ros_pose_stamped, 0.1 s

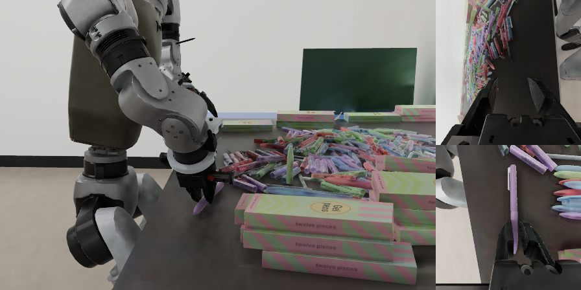R 166 -268 17, 12 57 -81, 98 -20 0, 11. L 132 165 54, 58 -55 -60, -71 1 -70, 49. Camera 231 -988 258, -6 97 -22, 100 6 -1
right_pose: {position: {x: 0.1659, y: -0.2681, z: 0.0174}, orientation: {x: -0.739, y: -0.600, z: -0.237, w: 0.193}}
right_gripper: {position: 0.0108}
left_pose: {position: {x: 0.1321, y: 0.1646, z: 0.0542}, orientation: {x: -0.547, y: 0.706, z: -0.443, w: 0.070}}
left_gripper: {position: 0.0495}

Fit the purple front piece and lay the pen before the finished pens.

right_pose: {position: {x: 0.1598, y: -0.2790, z: 0.0107}, orientation: {x: -0.751, y: -0.597, z: -0.217, w: 0.182}}
right_gripper: {position: 0.0000}
left_pose: {position: {x: 0.1321, y: 0.1645, z: 0.0542}, orientation: {x: -0.547, y: 0.706, z: -0.444, w: 0.069}}
left_gripper: {position: 0.0499}
